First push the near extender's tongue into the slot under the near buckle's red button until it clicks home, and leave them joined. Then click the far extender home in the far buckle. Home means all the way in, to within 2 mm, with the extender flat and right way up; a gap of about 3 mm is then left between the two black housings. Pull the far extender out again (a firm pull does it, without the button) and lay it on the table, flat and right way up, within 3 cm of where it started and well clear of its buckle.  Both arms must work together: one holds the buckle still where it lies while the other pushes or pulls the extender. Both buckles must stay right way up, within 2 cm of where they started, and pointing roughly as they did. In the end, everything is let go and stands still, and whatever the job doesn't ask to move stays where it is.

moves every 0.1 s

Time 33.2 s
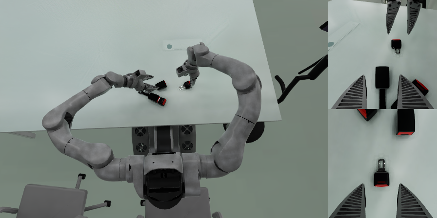C573 R538801392500600502462499592076e583683328 L481798388564572527539500408074e380700300

R498490499
R498495499
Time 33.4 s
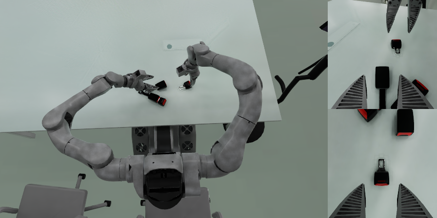C573 R538800392500600502462499592076e583682328 L481798388564572527539500408074e380700300

R498497499
R498497499
R498497499
R498497499
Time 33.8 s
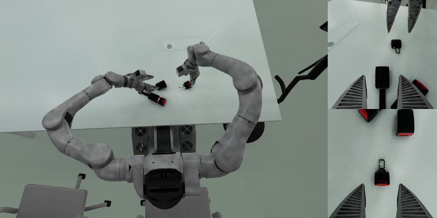C573 R538799392500600501462499593076e583682328 L481798388564572527539500408074e380700300

R498498499
R498498500
